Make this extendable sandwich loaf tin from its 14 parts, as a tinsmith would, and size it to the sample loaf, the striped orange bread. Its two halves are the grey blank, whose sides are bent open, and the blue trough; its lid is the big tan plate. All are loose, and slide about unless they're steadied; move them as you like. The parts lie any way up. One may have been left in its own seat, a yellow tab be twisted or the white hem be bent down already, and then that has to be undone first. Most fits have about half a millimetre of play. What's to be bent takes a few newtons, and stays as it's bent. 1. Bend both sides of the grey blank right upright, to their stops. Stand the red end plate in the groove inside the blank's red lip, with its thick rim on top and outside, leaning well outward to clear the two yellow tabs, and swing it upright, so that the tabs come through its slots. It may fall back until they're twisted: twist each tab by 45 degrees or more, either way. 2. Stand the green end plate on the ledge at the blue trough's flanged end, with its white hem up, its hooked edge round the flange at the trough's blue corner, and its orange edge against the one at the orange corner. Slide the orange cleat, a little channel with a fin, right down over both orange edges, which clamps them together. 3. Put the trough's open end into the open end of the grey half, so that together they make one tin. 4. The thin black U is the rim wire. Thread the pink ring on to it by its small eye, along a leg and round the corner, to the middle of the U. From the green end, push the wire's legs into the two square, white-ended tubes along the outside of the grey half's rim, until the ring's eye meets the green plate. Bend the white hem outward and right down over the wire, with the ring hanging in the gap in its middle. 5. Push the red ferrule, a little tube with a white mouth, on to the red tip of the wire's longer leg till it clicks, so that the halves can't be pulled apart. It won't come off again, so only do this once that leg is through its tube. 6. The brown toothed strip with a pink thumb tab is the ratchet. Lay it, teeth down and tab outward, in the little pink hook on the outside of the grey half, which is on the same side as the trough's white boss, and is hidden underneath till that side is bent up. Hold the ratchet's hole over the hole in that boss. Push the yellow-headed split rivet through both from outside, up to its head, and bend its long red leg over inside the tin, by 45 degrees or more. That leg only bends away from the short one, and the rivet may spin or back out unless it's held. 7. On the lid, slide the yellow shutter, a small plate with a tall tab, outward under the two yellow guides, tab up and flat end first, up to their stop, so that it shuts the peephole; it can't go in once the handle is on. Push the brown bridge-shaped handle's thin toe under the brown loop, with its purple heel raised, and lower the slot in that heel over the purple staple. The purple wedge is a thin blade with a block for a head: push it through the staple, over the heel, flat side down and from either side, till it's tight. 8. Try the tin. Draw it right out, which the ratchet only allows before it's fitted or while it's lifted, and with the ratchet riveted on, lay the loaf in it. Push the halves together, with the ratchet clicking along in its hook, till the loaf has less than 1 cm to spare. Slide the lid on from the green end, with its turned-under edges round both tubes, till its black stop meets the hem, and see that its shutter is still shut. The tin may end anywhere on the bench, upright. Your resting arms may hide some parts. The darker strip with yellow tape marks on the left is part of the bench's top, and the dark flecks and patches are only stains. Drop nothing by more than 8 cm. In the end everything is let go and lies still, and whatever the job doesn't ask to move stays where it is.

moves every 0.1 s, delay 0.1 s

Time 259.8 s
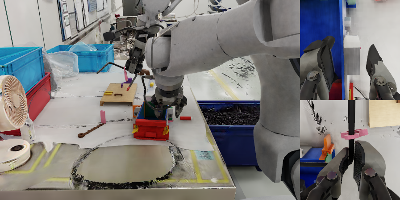C522 R485564470462592506512499599006e560466510 L516589435505587549599501489035e555507344

R519504516 L500502501
R519504515500500499495 L500501501499500500464
R525506517 L500501500499500500464
R520505514 L500501500500500500477
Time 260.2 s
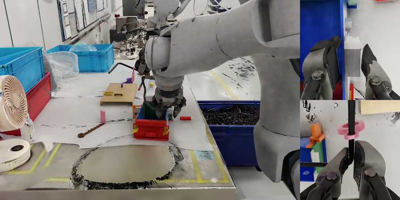C522 R494566476463592506512498599006e565463514 L516590435504587549599501489022e555507344

R520505513499500498495 L500501500500500500479
R524506517 L500500500500500500479
R520505514 L500500500500500500479
R520504513
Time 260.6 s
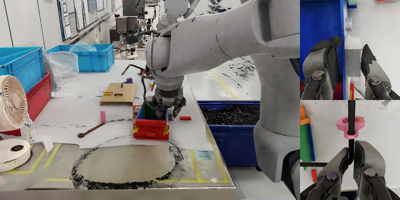C522 R502568481464593506512498599006e569460520 L516590435504587549599501489022e555507344

R524506517
R520506514
R519506512500501498495
R523508514
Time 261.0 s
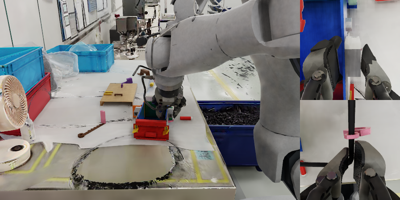C522 R510570486465593506512498599006e572459524 L516590435504587549599501489022e555507344

R521518507499500494495
R512523497499500491495
R505523493499500492495
R504516496499500495495
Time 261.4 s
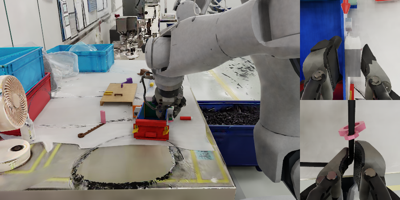C522 R515578487473596505513499599006e570461525 L516590435504587549599501489022e555507344

R503513497499500493495
R501513497500500491495
R499512497500500491495
R500510498500500493495e486510501
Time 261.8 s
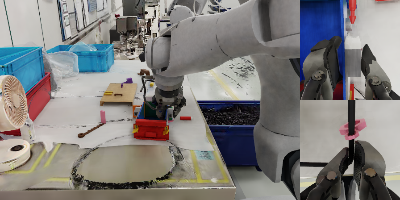C522 R516582485484599503512499599006e564464524 L516590435504587549599501489022e555507344

R500509500499500494495e488510503
R502508499499500493495
R501507500499500493495
R500507500499500493495
